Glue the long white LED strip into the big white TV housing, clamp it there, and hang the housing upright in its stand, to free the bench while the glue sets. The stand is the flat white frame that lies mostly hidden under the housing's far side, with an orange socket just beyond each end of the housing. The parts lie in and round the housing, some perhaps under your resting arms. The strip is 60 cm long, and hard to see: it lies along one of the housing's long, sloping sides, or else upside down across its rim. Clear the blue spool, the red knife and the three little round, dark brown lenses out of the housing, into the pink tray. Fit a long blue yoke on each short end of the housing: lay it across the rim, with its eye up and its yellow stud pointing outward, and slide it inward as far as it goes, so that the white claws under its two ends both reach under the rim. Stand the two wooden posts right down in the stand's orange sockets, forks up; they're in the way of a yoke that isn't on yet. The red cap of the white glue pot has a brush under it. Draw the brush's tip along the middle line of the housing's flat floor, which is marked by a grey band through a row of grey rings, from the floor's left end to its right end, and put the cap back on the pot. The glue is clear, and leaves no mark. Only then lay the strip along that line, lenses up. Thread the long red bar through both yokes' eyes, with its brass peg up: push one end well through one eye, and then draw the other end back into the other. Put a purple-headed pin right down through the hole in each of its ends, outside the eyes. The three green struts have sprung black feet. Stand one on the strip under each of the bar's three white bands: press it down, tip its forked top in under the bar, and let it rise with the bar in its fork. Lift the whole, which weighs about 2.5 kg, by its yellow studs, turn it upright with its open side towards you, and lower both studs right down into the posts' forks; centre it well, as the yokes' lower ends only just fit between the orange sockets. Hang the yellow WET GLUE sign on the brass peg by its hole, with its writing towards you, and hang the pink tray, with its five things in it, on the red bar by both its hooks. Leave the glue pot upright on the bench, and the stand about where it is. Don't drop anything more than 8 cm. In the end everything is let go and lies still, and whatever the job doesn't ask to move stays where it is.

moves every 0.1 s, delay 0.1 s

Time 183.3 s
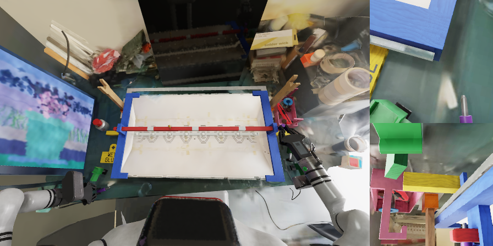C570 R590652299484532594401501483014e574614178 L389684237519598504524500403013e394595186

R500501500499500500508 L500457502501502502490
L501450503502504504490
R501488493 L501442506504507505490
R503478485 L502437507504508506490
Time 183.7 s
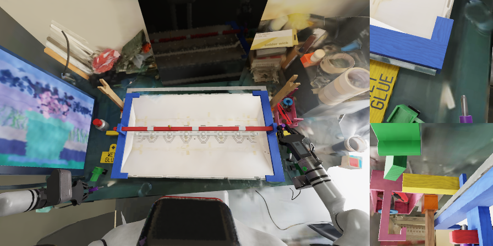C570 R590652299484532593401501483023e574614177 L390667240516598507520504402013e391588184

R505476480501497498514e509482480 L502438509505509507490
R506478480501495496513e512482484 L503442510505509506490e489474504
R506487483501490493509 L501457514505511506490e490483509
R504495487501485490500 L501470520506514507490
